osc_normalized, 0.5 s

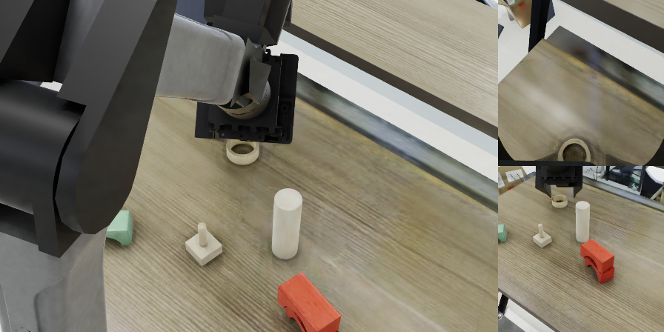R 391 155 33, 54 34 -77, 56 -83 2, 59. Camera -18 -200 621, 49 42 -76, 65 -76 0

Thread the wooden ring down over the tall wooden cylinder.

[0.002, 0.003, -0.071, 0.006, 0.005, 0.005, -0.57]
